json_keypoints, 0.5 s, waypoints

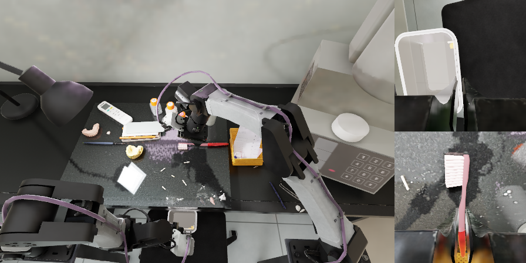R 353 -30 22, -2 32 -95, 100 2 -2, 9. L 69 31 -118, 18 -65 -74, -95 9 -31, 6. Camera -51 -62 663, 58 4 -81, 4 -100 -2
{"right": {"points": [355.3, -68.2, 136.0, 338.2, -29.8, 22.6, 367.4, -29.3, 22.2]}, "left": {"points": [47.6, 108.1, -28.8, 56.8, 31.7, -121.8, 81.2, 29.4, -113.9]}}

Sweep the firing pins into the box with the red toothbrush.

{"right": {"points": [280.7, -60.4, 156.9, 272.1, -21.8, 43.2, 292.1, -21.9, 43.4]}, "left": {"points": [47.6, 108.0, -28.8, 59.5, 31.3, -120.8, 78.5, 29.5, -114.7]}}
